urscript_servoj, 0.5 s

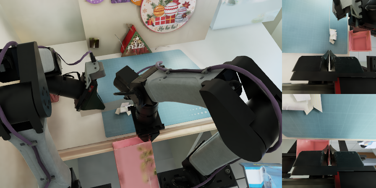R joints 31 83 39 -45 -1 30, 141 -61 9, 0 2 -100, 2 -100 -2, 3. L joints 1 110 62 -55 56 87, 275 56 33, -10 -83 -55, -96 -5 26, 2. Camera -120 28 706, 52 -13 -85, -21 -98 2
servoj([0.5445, 1.4523, 0.6775, -0.7888, -0.0125, 0.5242]) # right
rq_move(247) # right
servoj([0.0204, 1.9135, 1.0757, -0.9520, 0.9786, 1.5185]) # left
rq_move(250) # left

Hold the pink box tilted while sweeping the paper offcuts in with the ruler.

servoj([0.5455, 1.4395, 0.6716, -0.7768, 0.0043, 0.5426]) # right
rq_move(255) # right
servoj([0.0166, 1.7979, 0.9187, -0.9102, 0.8872, 1.5447]) # left
rq_move(255) # left
